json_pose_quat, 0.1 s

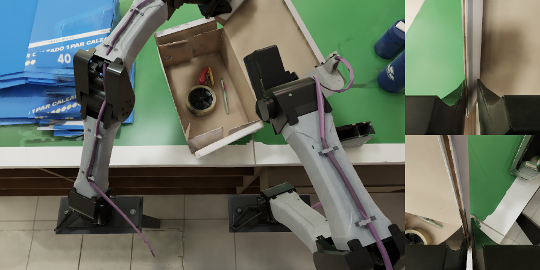R 226 -237 183, 44 -51 -74, -85 -51 -15, 2. L 527 -117 179, 30 -86 -42, -94 -33 1, 11. Camera -50 -43 796, 32 0 -95, -1 -100 0
{"right": {"position": [0.226, -0.237, 0.183], "rotation": [0.111, 0.798, -0.482, 0.345], "gripper": 0.002}, "left": {"position": [0.527, -0.117, 0.179], "rotation": [0.315, 0.687, -0.486, 0.439], "gripper": 0.011}}

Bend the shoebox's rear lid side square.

{"right": {"position": [0.226, -0.238, 0.182], "rotation": [0.114, 0.804, -0.474, 0.341], "gripper": 0.000}, "left": {"position": [0.519, -0.115, 0.175], "rotation": [0.308, 0.693, -0.486, 0.434], "gripper": 0.000}}
